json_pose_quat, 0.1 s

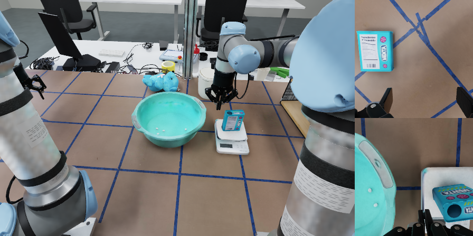R 549 -148 156, -1 0 -100, 1 -100 0, 6. L 502 633 154, 0 1 -100, 77 -64 0, 87. Camera -111 -18 674, 74 5 -67, 7 -100 1
{"right": {"position": [0.549, -0.148, 0.156], "rotation": [0.002, 1.000, 0.006, -0.003], "gripper": 0.006}, "left": {"position": [0.502, 0.633, 0.154], "rotation": [0.002, -0.906, -0.424, -0.003], "gripper": 0.087}}

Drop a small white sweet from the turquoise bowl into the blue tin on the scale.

{"right": {"position": [0.544, -0.201, 0.155], "rotation": [0.002, 0.998, 0.069, -0.002], "gripper": 0.000}, "left": {"gripper": 0.088}}
